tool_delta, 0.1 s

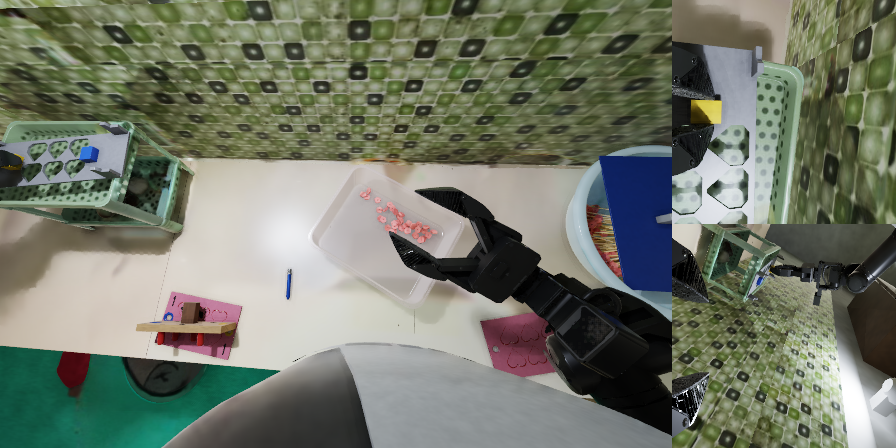R 73 330 101, -87 -17 47, 49 -49 72, 62. L -637 382 234, -3 90 43, 100 0 6, 21. Camera 607, -6 96 26, 100 6 0

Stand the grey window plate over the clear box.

R500500500500500500501 L500500500500500500479
